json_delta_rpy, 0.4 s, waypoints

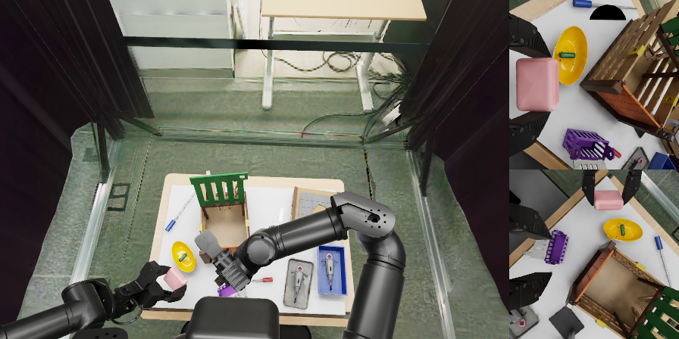R 253 42 247, 12 12 -98, 71 -71 0, 51. L 246 238 110, 41 -38 -83, -67 -74 0, 79. Camera 65 -44 1292, 47 2 -88, 4 -100 0

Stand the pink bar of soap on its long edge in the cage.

{"right": {"rotation": {"roll": -0.1, "pitch": 0.0, "yaw": -0.1}, "grip": 0.49}, "left": {"position": {"x": -3.4, "y": -45.0, "z": 34.0}, "rotation": {"roll": -17.7, "pitch": -17.7, "yaw": 1.7}, "grip": 0.35}}
